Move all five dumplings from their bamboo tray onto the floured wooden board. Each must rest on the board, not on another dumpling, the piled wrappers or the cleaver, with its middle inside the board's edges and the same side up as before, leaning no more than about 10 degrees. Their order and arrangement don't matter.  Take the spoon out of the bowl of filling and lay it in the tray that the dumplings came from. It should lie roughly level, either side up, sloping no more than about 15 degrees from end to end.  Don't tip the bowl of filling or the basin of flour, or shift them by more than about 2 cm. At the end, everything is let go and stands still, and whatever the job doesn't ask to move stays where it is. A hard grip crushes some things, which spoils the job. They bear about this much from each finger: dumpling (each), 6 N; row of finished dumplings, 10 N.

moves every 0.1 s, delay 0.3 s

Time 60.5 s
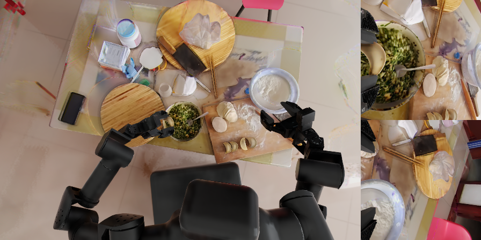C581 R592723302469558575593501537083e606710181 L490753286567570527535503406047e412697194

L562499468500512499500e526520512
L562498468499512499500
L560503469499511500500
L560506470500511499500
L555521472500511499500
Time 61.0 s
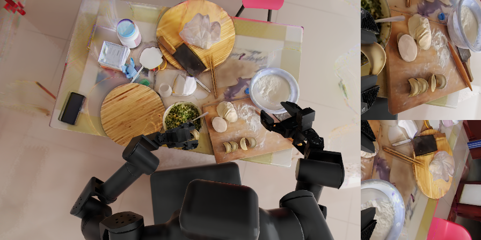C581 R592723302469558575593501537083e606710181 L520753270571570513516502401047e422705199

L549534476499511500500
L535541484499510501500
L524541491500508500500
L511537497500504501500
L506530498
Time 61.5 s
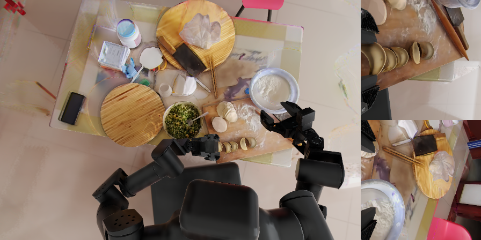C581 R592723302469558575593501537083e606710181 L547762256572569498497500400047e435711206

L504518501
L502510500e505503496
L501504500e503502495
hold
hold
